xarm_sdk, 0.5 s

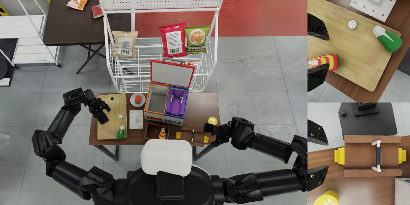R 280 -301 65, 4 17 -99, 98 -19 0, 47. L 454 351 100, 2 -3 -100, -47 88 -4, 55. Camera 9 43 1347, 38 0 -93, -3 -100 -1
right.set_servo_cartesian([280.4, -301.0, 65.3, 179.8, -9.9, 78.9])
right.set_gripper_position(425)
left.set_servo_cartesian([453.9, 351.4, 100.2, -177.7, 0.0, -152.1])
left.set_gripper_position(491)

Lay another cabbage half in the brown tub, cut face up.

right.set_servo_cartesian([280.1, -301.0, 65.1, 179.8, -9.9, 78.9])
right.set_gripper_position(431)
left.set_servo_cartesian([467.9, 390.6, 97.4, -179.5, -0.2, -148.0])
left.set_gripper_position(500)
